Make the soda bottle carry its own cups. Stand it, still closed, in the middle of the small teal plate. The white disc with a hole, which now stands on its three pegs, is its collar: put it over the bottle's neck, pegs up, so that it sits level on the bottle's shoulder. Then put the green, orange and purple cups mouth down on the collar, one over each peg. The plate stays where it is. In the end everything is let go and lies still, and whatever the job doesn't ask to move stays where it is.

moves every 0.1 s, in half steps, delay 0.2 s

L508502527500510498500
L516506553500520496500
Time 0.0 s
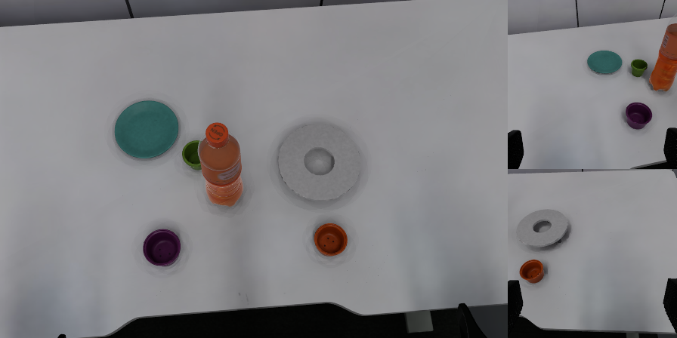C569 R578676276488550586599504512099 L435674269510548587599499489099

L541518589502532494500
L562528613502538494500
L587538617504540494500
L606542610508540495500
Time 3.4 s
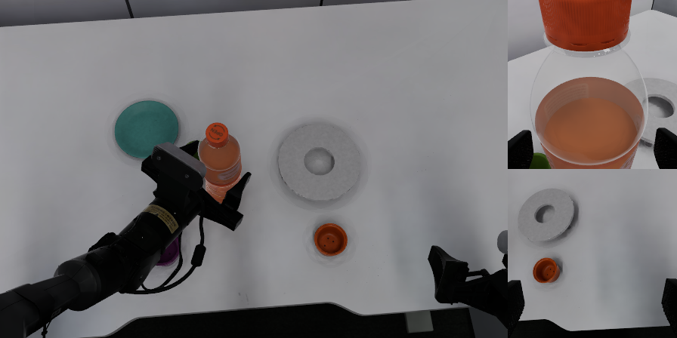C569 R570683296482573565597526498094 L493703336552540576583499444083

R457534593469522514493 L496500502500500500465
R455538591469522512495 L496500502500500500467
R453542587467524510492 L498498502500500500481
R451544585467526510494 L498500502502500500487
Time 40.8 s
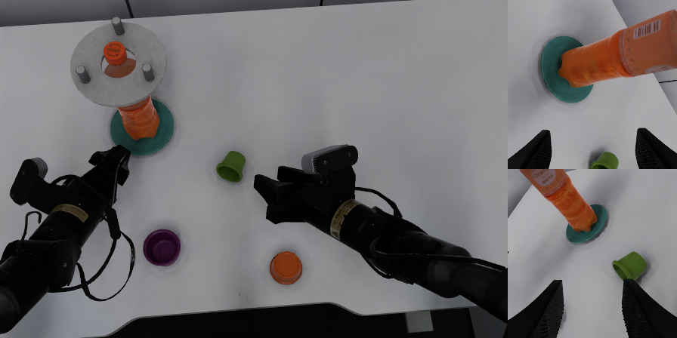C569 R510699327433545560574549546040 L454704331521560577557429540061

R519478515506506496500 L644542421523602562513
R509484511 L641548416526602560509
R503488508 L637550412530602556507
R504490506 L635550410532604553500
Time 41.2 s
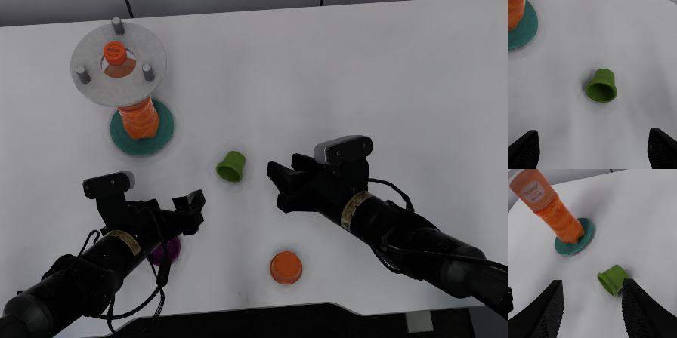C569 R514696329437544564577546544040 L478710319541564565588453492078

R504490506 L621542415533594543500
R502488506 L610534422533586535500
R502490506 L587524436528568524500
R502494504 L568516449523554518500
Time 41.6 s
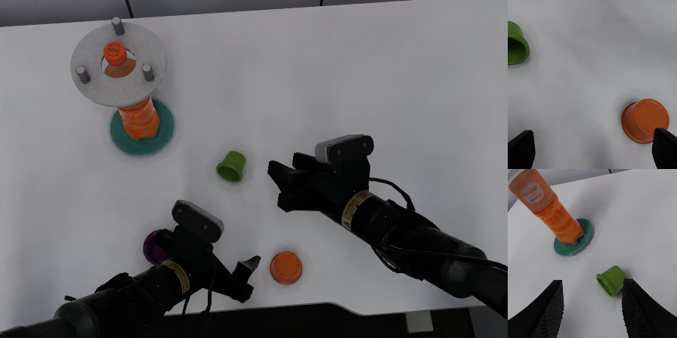C569 R515695330437544564577545544040 L500720302554571545574486434082

L544506471516532507500
L527498488510516501500
L516494497504506498500
L512494501
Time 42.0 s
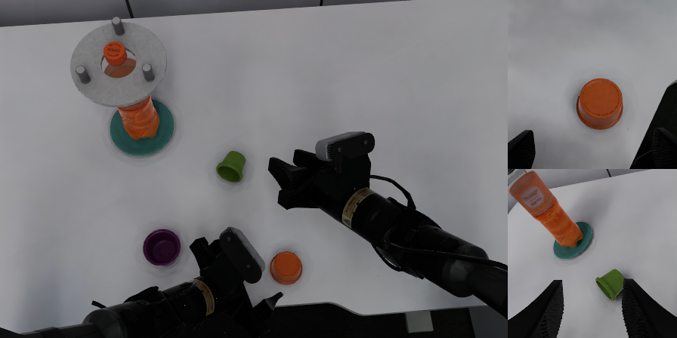C569 R515695330438544565578545544040 L507722296558572539558497419082

L512494501
L510496499
L508496499
L506498500
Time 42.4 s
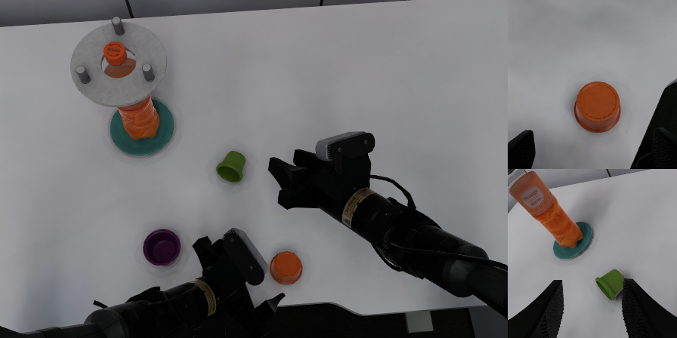C569 R515695330438544565578545544040 L508722296559571539557498418082

L504498500
hold
hold
hold
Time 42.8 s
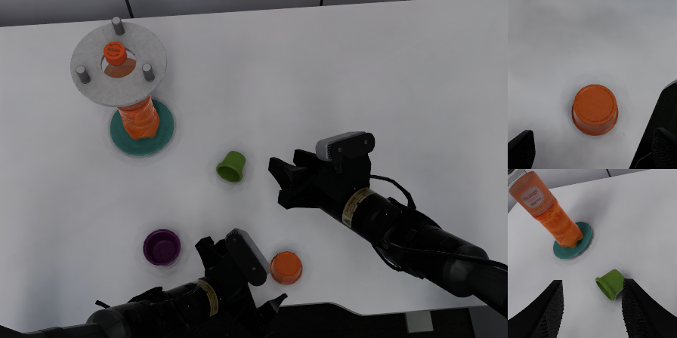C569 R515695331438544565578545544040 L509722296559571539556498417082

hold
L512516507
L523532514502500500500
L537546521
L544552527
L540546527502498498489
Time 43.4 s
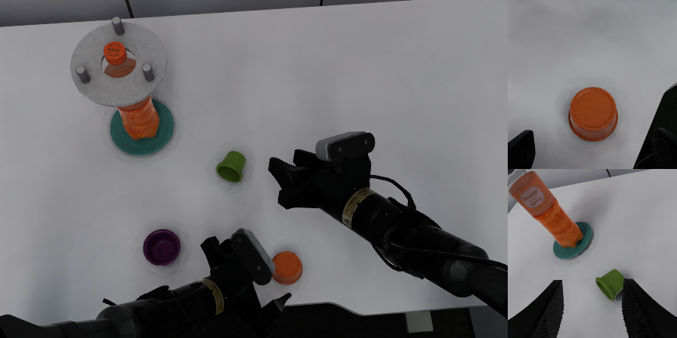C569 R515695331438544565578545544040 L511725297559571538556498417082

L534538523502498498490
L523526518502498498491
L517518513
L509508509502500500493
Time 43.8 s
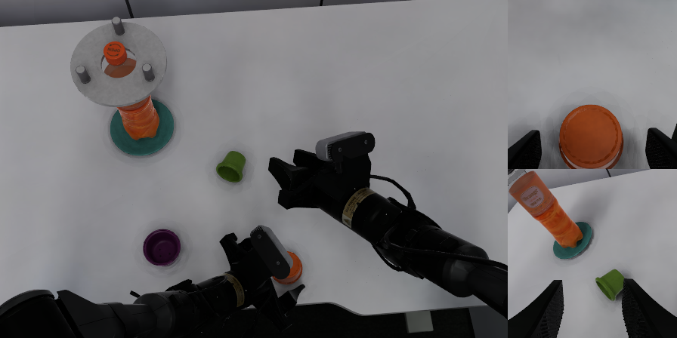C569 R515695331438544565578545544040 L517733301559570539556499417072

L504502504502500500495
hold
hold
hold
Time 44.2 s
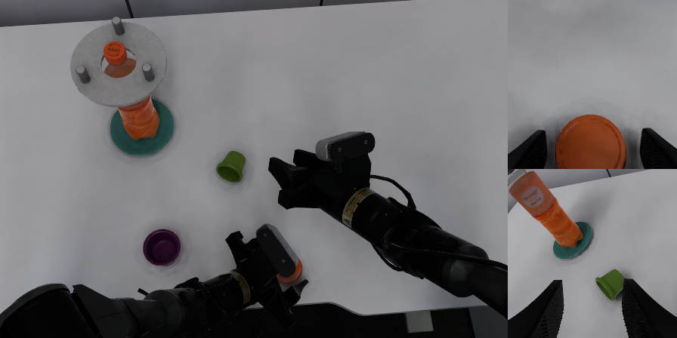C569 R515695331438544565578545544040 L519735302559570540556499417065

hold
L500500500500500500467
L500500500500500500467
L500500500500500500480
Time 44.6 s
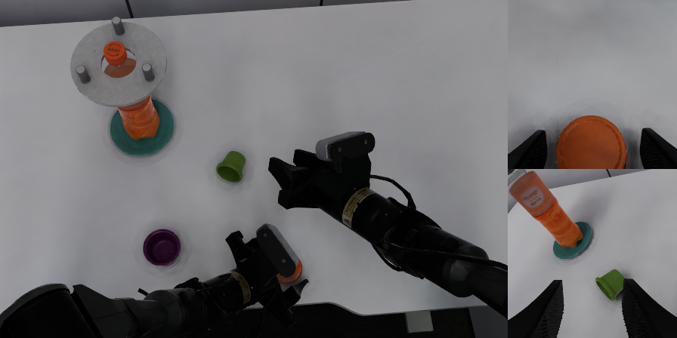C569 R515695331438544565578545544040 L519735302559570540556499417058

L500500500500500500487
L500500500500500500487
L500500500500500500487
R507496515496506500500 L500482502
R514492531492512497500 L498462502
R526484554486524495500 L497424512498498500490
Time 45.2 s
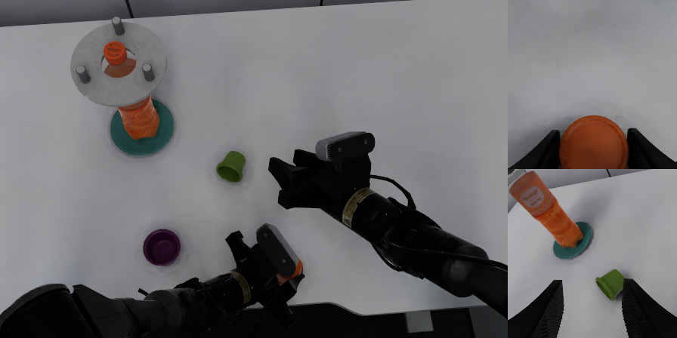C569 R515694331438544565578545544040 L519735302559570540556499417045

R535482569482530495500 L496392524500496500490
R548480580477536492500 L487366541500490500490
R558480585474542494500 L476356552500488500490
R566480583468546496507 L463354565498482500490
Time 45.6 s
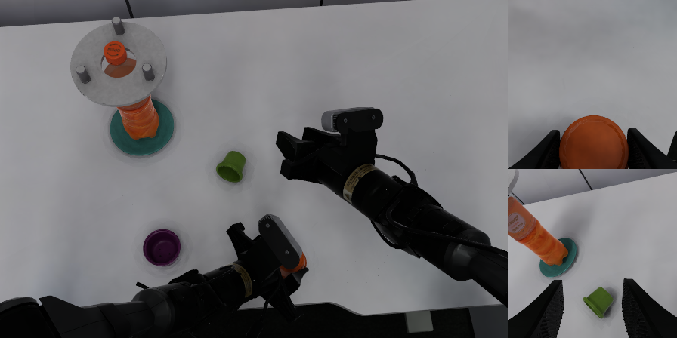C569 R519690340447548570583545532040 L520723303559570540557499418045

R570480580466550497507 L454356573498480502490
R563488569462550495514 L444362578498476502490
R556496560458552499510 L434366581498476502490
R523520536456546499515 L426370583498474502490
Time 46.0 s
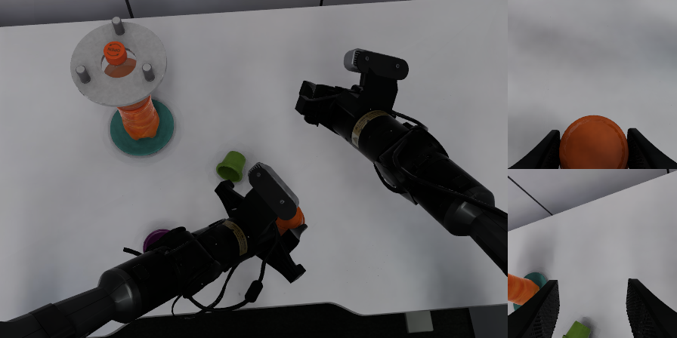C569 R530683356470561573589545499051 L515697316556569546565499424045

R495542518454540499510 L420374582498474502490
R458564493458526499513 L412380582498472502490
R432578475460516497508 L408386581498470502490
R419582462466508495509 L399396583498468502490
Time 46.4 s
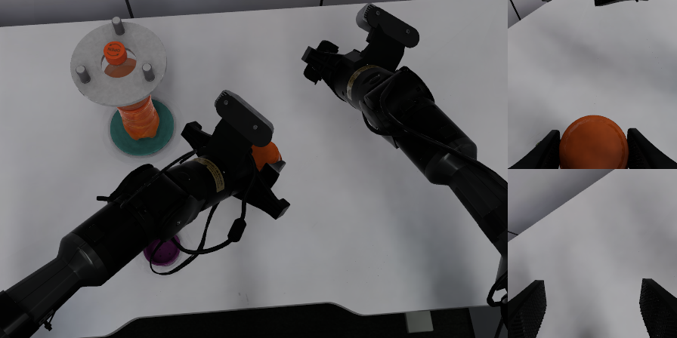C569 R532685361486576563585542468069 L505676332548569554575499434045

R415580455470504496505 L395408586498468502490
R417578452474500494500 L387430594496466504490
R418576448476498494500 L380446597496464504490
R420576444478498494500 L378466601496464502490
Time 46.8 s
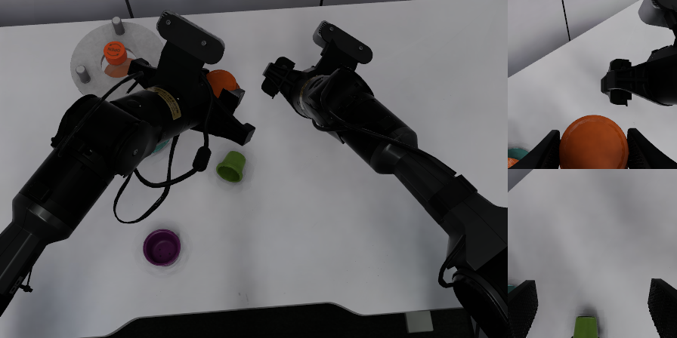C569 R520695356489585552585535461078 L492660345540568562584499446045

R422576440479498492500 L376482605496464502490
R428572440481498493500 L378510607496466502490
R434568441483498493500 L382532605494466502490
R446560446484498493500 L399556593494472500490
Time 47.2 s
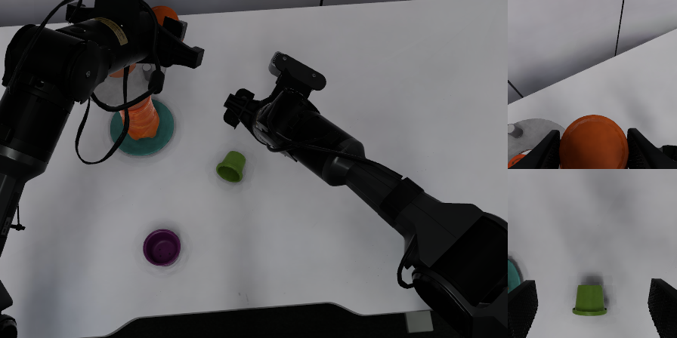C569 R505707347491590542588527460078 L471654366526568569594500465045

R456554451487500491500 L414566578496476500490
R467544459488500493500 L440564550498484500490
R472536466490502493500 L459552533502488498490
R486526477494502496500 L475532514502492498490
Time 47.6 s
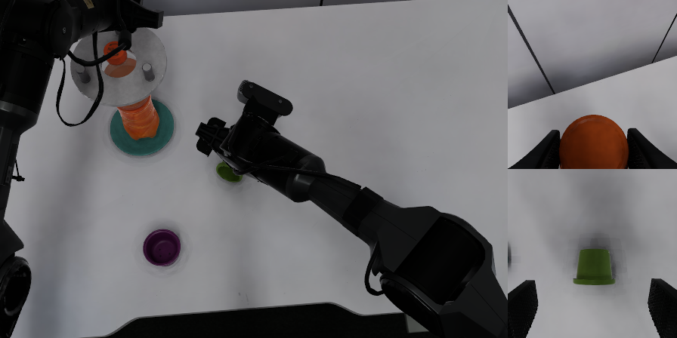C569 R497715340493593536589522460078 L456664379516570570597500478045

R493518485496502496500 L486516505
R499512490 L488502501
R503512492 L488498499
R503512492 L488498499
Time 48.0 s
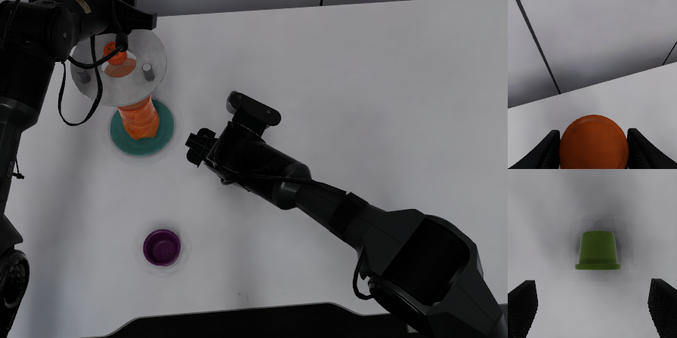C569 R495717338493593535589521460078 L455669381515569570598499479045

R501510492 L490498499
R500508494 L492498497
R502506496 L492498497
L494496500
L496494500
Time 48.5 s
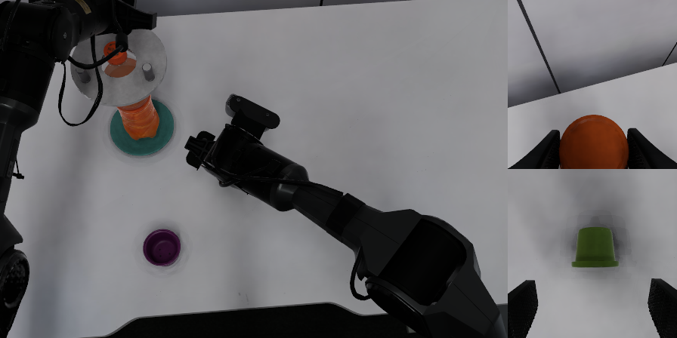C569 R495718337495594534589520459078 L455669381515570570598499480045

L498492500
L500494500
L500496500
hold
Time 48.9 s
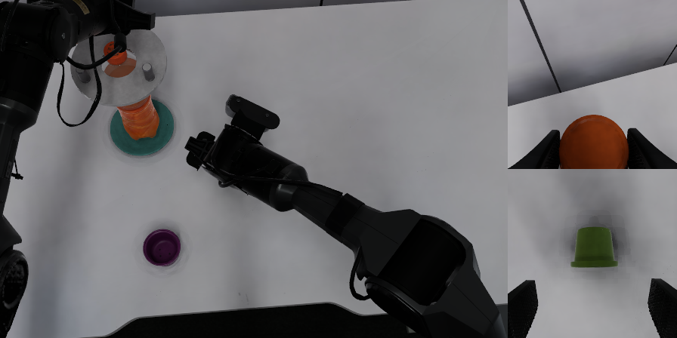C569 R495718337495594534589520459078 L454669381515570570598499481045

hold
R498520506 L500516502504500502490
R495540510 L500536504506500502490
R495562518 L500548506506500502490
R492574523498500502500 L502554506
R492566523500500502489 L502542504
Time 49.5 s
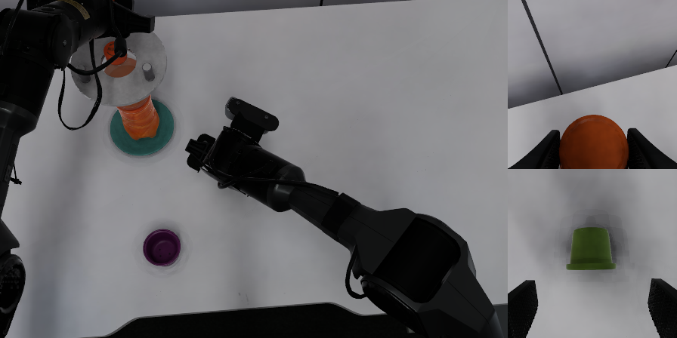C569 R495723337496594533590518459078 L454673381514568572598500481045

R496554524500500502489 L502528502
R494532522502500504490 L502516500
R492520521 L504510500
R493508517504500504494 L504506498
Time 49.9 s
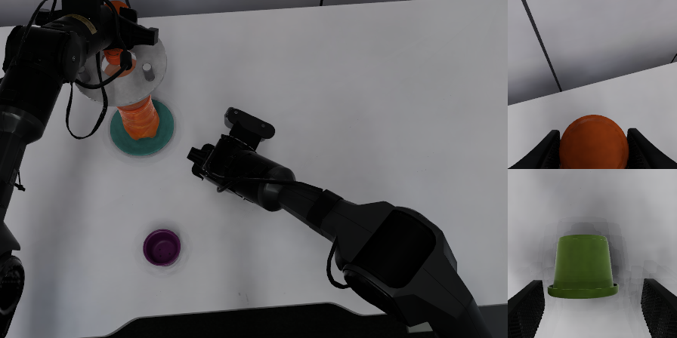C569 R495734339497595531590516459065 L454678382514567573598500481045

R493502514 L502504498
R495496510 L502504498
R495496510 L502506498
R495496510 L502506498
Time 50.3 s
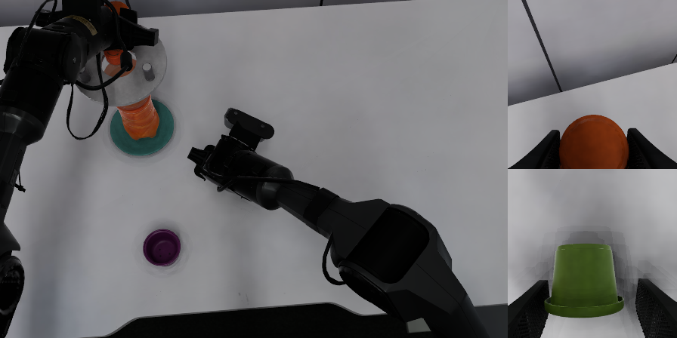C569 R495735340497595532590516459060 L454678382514567573598500481045

R495496508
R498498506502500502475 L500500500500500500515
R500500502500500500475 L500498500502500500515
R500500500500500500486 L500500500502500500511
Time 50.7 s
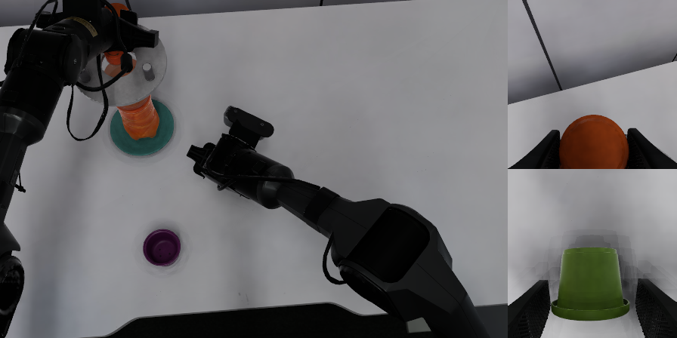C569 R494735341496594533590518459048 L453679381514567573598500481048

R500500500500500500487
R500500498500500500487
hold
hold
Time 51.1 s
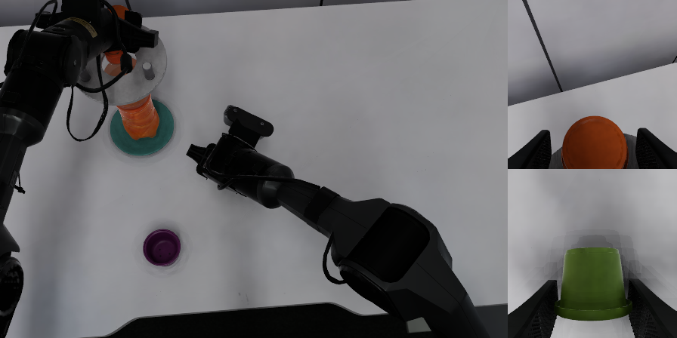C569 R494735342496594533590518459048 L453678382514567573598501481059

R502486504502498502490 L499486492
R503470508506496502490 L497472486
R510450525521484512490 L498456474498500498500
R517436537535470519490 L499448466
R517428541548456526490 L516446445489500489500
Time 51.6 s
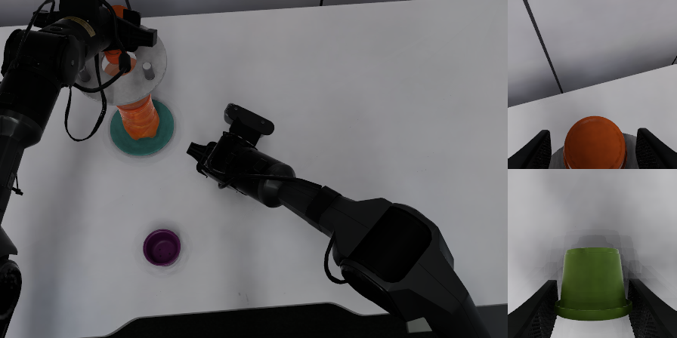C569 R494732343493593536590521461048 L453675380514566574598501481059

R511424537554446528490 L536446426483498481500
R501422516554440530490 L563466410476498470500
R492420499554436532490 L584486402469498464500
R481416481554434534490 L592514399463498461500
